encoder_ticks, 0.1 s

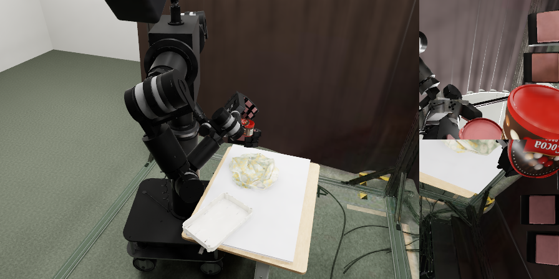R joints 115 -85 -120 -107 -94 -63 80, 369 -1 403, -21 52 -83, 63 72 29, 39, tips -32 89 161, -12 154 179, -40 147 131, -36 167 106. L joints 82 94 119 32 -16 54 75, 383 83 299, 42 -13 90, -57 73 37, 41, tips -28 -96 158, -11 -163 173, -39 -155 128, -37 -173 101. Torso joints 11. Base. Camera 281 -1394 1244, -5 82 -56, 100 6 0
3359,1078,684,836,976,1329,2954,39,-32,89,161,-12,154,179,-40,147,131,-36,167,106,2980,3112,3398,2412,1865,2667,2898,41,-28,-96,158,-11,-163,173,-39,-155,128,-37,-173,101,11,0,0,2048

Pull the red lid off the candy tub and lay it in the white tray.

3323,1131,706,770,1001,1317,2960,37,-32,89,162,-13,154,179,-40,147,131,-36,167,106,2980,3112,3398,2412,1865,2667,2898,40,-28,-96,158,-11,-164,174,-40,-154,128,-38,-173,101,11,0,0,2047
